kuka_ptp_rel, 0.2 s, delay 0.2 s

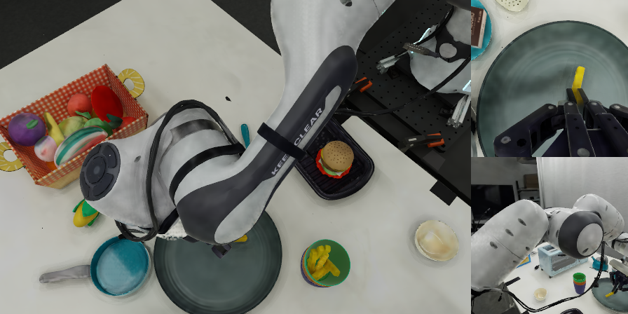R joints -9 54 4 -70 8 106 -9, 661 -28 61, -31 23 -92, 5 97 22, 9. Camera 764 124 756, -30 -34 -89, -76 65 1

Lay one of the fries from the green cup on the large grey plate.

PTP_REL {A1 0.00, A2 -0.06, A3 0.00, A4 -0.04, A5 0.00, A6 0.01, A7 0.00}
GRIP(0.1)
